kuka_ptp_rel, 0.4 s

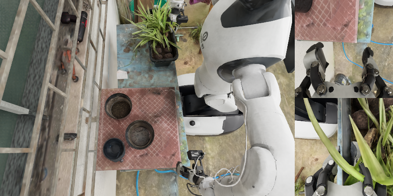R joints -92 23 38 -112 -79 -16 -36, 177 -350 128, 6 65 -75, 99 8 15, 21. L joints 114 35 -34 -103 66 16 40, 173 506 153, 28 -37 -88, -95 -1 -30, 79. Camera 365 423 1045, 0 -31 -95, -100 2 0

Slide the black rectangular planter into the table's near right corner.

R: PTP_REL {A1 -0.01, A2 -0.24, A3 0.13, A4 0.31, A5 -0.34, A6 -0.08, A7 0.08}
R: GRIP(41.9)
L: GRIP(79.9)
